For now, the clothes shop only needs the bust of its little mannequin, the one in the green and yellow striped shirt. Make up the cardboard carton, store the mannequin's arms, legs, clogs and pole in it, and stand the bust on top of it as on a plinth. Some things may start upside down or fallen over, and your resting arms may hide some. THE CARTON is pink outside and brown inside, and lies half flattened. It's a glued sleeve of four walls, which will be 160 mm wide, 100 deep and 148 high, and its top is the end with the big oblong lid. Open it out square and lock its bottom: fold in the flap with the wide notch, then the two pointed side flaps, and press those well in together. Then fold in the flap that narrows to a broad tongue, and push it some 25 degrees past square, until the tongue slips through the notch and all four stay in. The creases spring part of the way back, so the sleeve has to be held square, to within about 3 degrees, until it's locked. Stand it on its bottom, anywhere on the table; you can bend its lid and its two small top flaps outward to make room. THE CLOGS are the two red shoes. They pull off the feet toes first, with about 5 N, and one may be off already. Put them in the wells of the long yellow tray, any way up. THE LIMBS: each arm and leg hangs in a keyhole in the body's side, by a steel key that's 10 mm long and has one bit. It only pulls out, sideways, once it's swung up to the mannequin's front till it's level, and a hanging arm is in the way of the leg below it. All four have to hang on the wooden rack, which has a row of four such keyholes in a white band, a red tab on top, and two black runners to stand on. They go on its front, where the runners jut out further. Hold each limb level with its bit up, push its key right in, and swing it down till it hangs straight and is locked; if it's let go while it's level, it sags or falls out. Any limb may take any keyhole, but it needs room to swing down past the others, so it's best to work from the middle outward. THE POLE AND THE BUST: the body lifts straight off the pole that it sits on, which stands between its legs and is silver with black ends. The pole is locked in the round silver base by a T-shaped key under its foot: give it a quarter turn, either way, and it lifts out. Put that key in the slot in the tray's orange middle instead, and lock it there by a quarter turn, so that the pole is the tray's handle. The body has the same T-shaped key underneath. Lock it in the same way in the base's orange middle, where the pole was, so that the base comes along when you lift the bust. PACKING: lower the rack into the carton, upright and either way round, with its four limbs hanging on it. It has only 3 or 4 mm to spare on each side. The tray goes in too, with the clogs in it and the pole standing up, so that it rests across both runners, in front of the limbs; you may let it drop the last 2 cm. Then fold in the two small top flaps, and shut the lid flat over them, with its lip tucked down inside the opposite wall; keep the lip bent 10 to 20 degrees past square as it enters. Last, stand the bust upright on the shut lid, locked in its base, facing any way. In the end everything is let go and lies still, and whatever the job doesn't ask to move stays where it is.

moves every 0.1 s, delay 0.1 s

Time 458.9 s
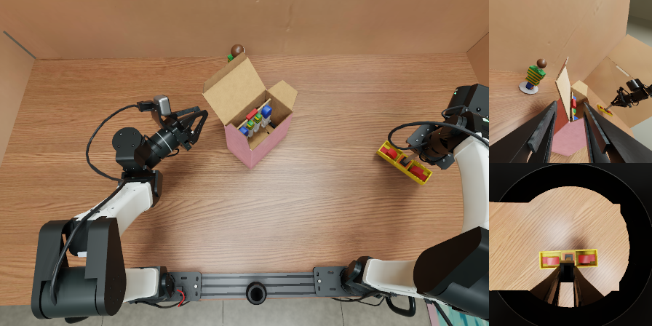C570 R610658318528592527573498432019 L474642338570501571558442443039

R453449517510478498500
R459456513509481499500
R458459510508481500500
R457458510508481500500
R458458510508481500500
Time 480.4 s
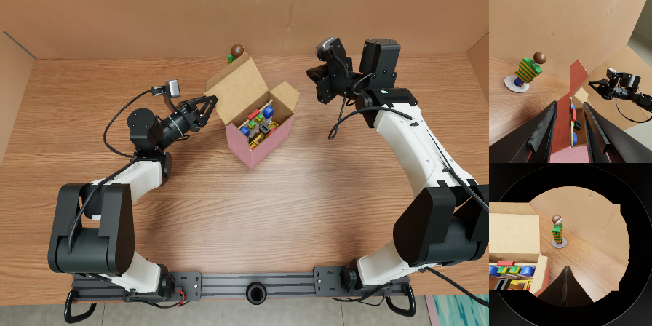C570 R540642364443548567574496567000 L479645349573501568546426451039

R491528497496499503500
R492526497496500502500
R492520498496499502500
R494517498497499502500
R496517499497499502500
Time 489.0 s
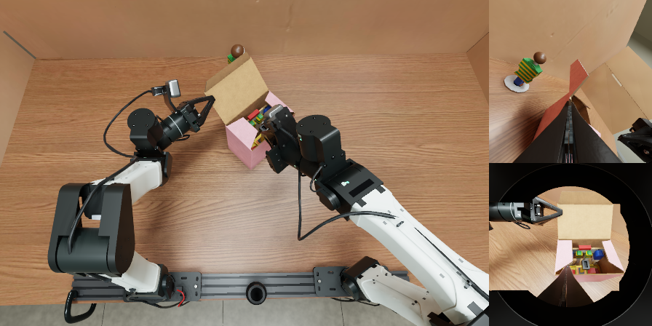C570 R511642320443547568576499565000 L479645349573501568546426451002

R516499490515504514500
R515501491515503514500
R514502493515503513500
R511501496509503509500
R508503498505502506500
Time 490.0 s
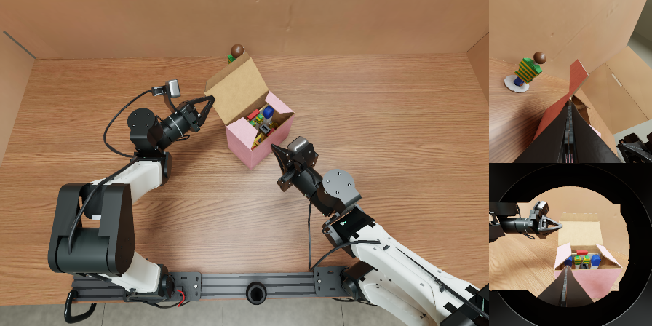C570 R516647315437511577578499563000 L479645349573501568546426451002

R504503502503502503500
R504501503501502502500
R504498503
R504496503501502501500
R504496503501502501500
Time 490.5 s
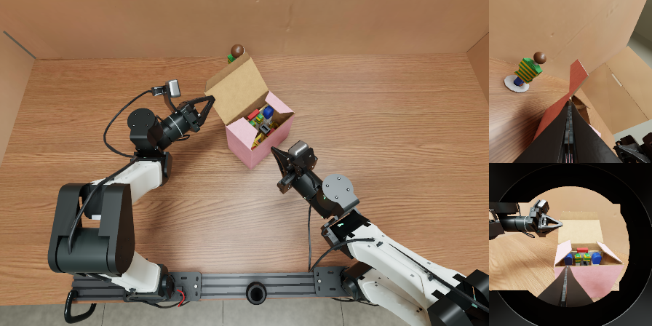C570 R516648314437510577578500563000 L479645349573501568546426451002

R504496503502502501500
R504496503
R503497503
R502499502
hold
hold
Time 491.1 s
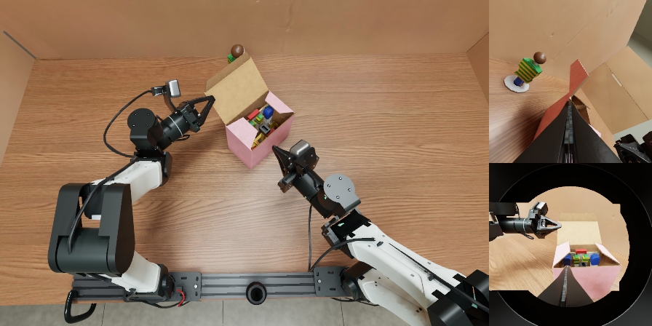C570 R517648315438508578578500562000 L479645349573501568546426451002

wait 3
L502497494506500506498
L505494488512500511498
L507492483518500517498
L509491480521500520498
L510492480521500521498
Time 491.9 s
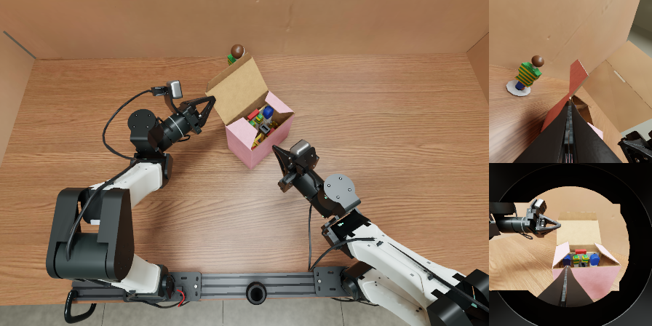C570 R517648315438508578578500562000 L481643347572501569554438444002

L510494481521501521498
L511495481521501521498
L511496481521501521498
L511498480521501521498
L511499480521501521498
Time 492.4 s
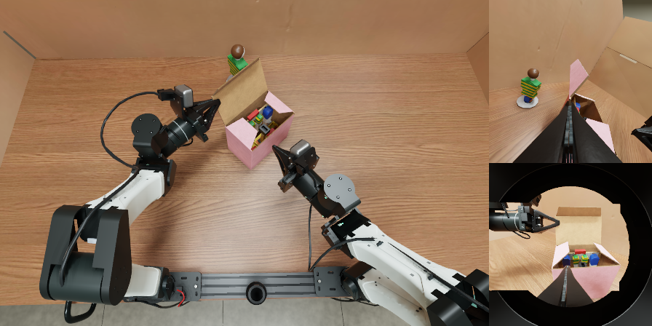C570 R517648315438508578578500562000 L485640342572501569566468432002

L511501480521501521498
L511502481520501520498
L511503481521501520498
L511503481521501520498
L511503481522501521498
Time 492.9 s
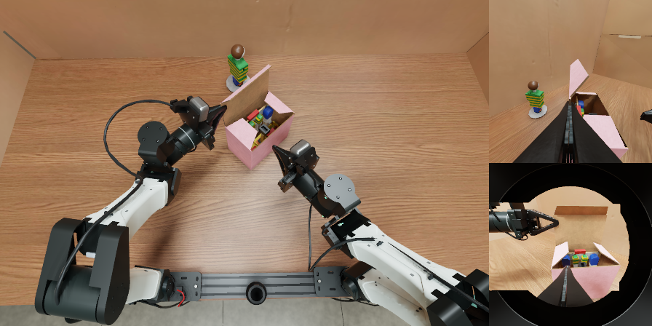C570 R517648315438508578578499562000 L489639337572500569569502428002

L511503482522500520498
L510505482522500520498
L509506482521500520498
L508507483521499520498
L508508483521499520498
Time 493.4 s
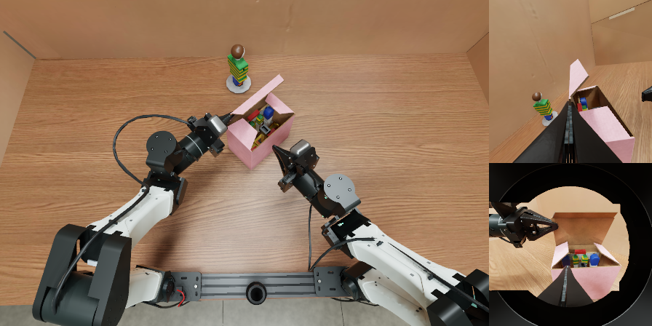C570 R517648315438508578578499562000 L494640332573499568564536432002

L507512484520499520498
L507516486519499521498
L507519487518499521498
L506522487518500521498
R496496504 L505523488517500520498
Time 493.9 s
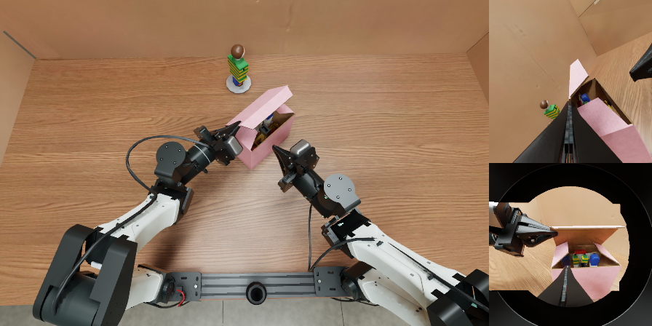C570 R517648315438508578578499562000 L498643328573499569552565445002

R494493507 L504522489515500519498
R493490509 L503520491512499516498
R493487508 L501520491511499515498
R494489505 L500520492511499515498
R494491504 L501520492511499515498
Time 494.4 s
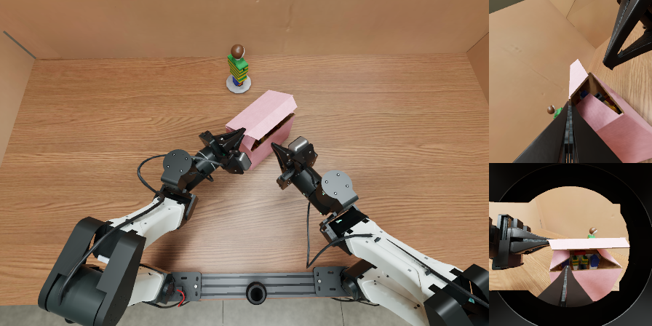C570 R516648317439509578579500562000 L500647326573499568539582458002

R494491503 L499517493508499512498
R497492501 L500514496509499511498
R499494499 L502512498510499512498
R499495497 L502510500511499511498
R499495497 L501507499508499508498
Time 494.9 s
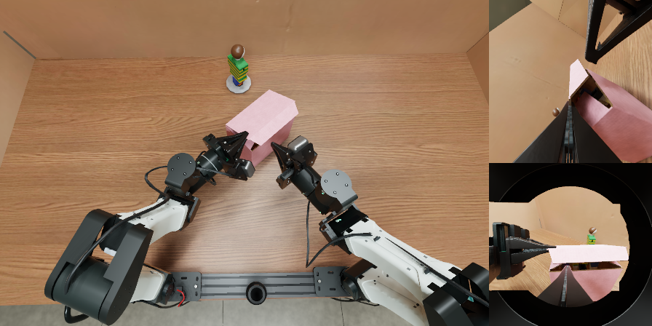C570 R516648317439509579579500561000 L502650325573500568528591470002

R499495497 L499505499504499505498
R499496497 L499503498502499504498
R499495497 L499503498502499503498
R499496497 L498502498502499502498
R499496497 L498502498
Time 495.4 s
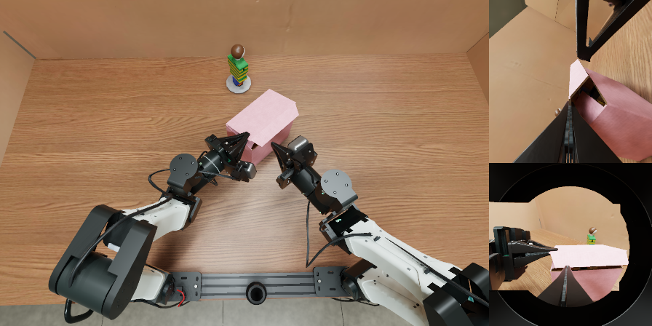C570 R516647317439508579579500561000 L502651325573500568525593472002

R498498497 L498502499
R499499498 L498502499
L499501499
hold
hold
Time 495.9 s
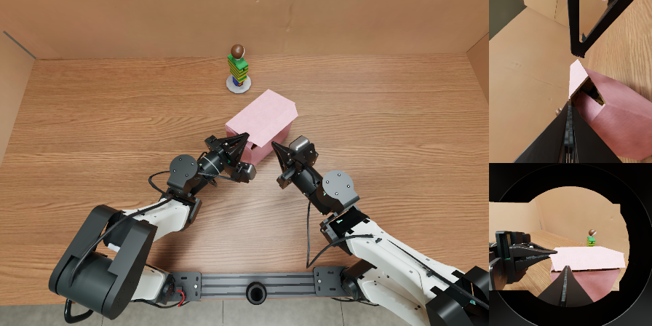C570 R516646317439507579579499561000 L502651325573500568524593474002

hold
R494499508500501501500
R489496516501503501500
R487500518
R487500517
R493512509500502500500
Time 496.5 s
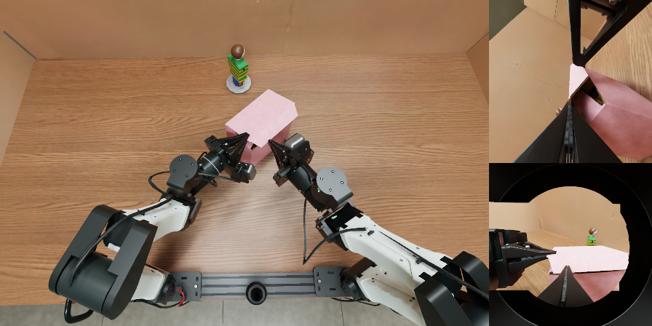C570 R514648320440508579580499560000 L502651325573500569524593474002

R498526503497501499500
R500526500496501498500
R500532498495501497500
R500536499494501497500
R500540499494501497500
